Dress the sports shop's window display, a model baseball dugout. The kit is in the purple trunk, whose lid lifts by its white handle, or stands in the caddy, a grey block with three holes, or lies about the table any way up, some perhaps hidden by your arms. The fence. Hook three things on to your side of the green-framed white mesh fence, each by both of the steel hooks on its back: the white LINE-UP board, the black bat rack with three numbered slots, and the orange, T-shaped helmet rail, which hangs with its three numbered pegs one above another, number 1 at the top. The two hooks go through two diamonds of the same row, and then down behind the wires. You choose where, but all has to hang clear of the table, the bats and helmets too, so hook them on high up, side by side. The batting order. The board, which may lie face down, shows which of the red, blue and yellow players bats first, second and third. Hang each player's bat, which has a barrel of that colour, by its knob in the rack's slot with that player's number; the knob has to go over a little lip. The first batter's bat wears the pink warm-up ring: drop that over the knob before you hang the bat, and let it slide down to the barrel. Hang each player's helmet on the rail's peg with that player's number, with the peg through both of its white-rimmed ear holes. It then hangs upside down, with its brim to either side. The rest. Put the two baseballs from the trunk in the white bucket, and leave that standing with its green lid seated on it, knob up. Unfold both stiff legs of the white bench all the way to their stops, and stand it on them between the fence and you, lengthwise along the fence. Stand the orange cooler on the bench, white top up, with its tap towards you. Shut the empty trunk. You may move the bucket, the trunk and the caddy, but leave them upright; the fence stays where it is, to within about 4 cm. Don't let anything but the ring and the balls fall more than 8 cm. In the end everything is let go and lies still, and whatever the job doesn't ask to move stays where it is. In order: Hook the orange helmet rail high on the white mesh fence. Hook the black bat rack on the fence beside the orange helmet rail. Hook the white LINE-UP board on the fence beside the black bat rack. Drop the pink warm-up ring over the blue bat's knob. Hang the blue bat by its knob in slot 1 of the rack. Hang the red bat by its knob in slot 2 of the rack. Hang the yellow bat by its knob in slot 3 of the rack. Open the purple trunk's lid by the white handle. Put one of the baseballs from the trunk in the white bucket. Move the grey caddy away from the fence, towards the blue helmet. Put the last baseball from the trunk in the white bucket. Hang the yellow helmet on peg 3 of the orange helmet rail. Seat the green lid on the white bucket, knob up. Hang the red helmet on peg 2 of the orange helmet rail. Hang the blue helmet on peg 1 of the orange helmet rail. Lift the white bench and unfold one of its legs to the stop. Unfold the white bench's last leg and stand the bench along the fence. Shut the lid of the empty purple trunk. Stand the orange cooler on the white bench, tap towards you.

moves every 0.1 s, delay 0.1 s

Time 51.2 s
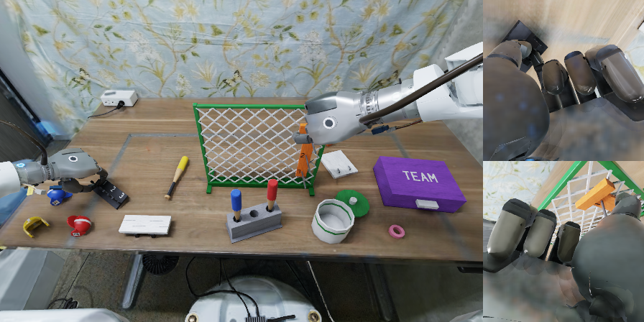C547 R542588357508554584600496493070e629556264 L384650366483596523546487588000e388563261

hold
hold
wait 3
L500500501500500500540
L500500501500500500540
L501500500500500500538
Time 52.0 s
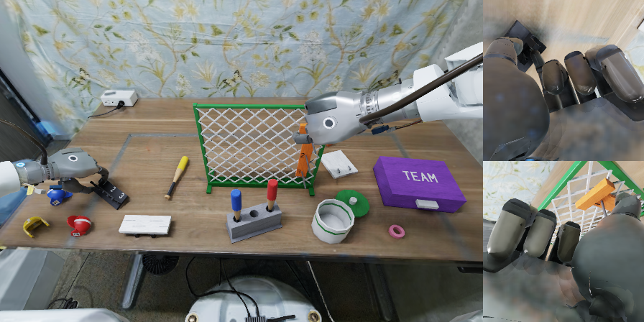C547 R542588357508554584600496493070e629556264 L384650367483596524547487587024e388563261

L500502498500500500517
L500501499500500500508
hold
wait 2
L500497499
L501494498
